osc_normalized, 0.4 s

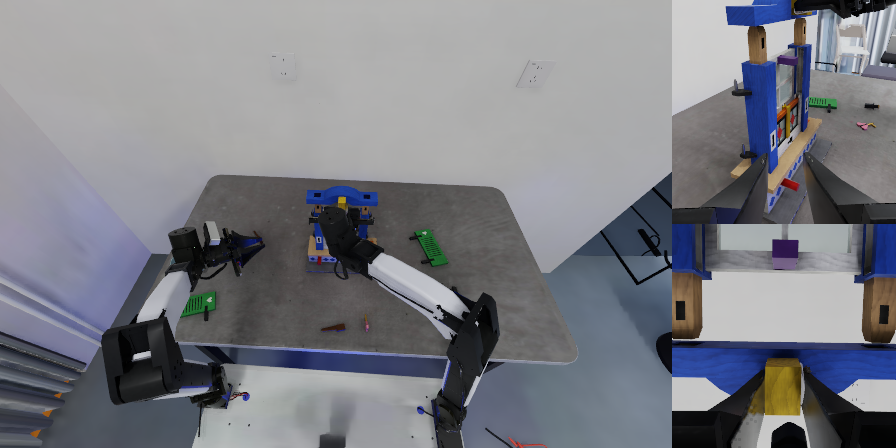R 431 1 326, 96 2 -27, -2 100 0, 20. L 342 229 243, 49 -86 -14, -87 -49 1, 22. Camera -105 -5 890, 64 3 -77, 5 -100 1

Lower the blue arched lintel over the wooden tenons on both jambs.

[0.000, 0.000, -0.066, 0.000, 0.000, 0.000, 1.00, 0.000, 0.000, 0.000, 0.000, 0.000, 0.000, 0.48]
